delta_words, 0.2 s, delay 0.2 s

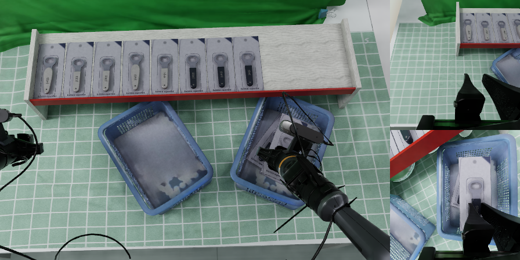R 211 928 275, 4 90 43, 92 14 -37, 20. L -381 827 286, 0 83 55, 100 -1 2, 33. Camera 1024, 0 94 35, 100 0 0

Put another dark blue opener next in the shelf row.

R right 2 up 69 away 7 tipaway 1 ccw 6 tipright 3 close 6 L right 0 open 1
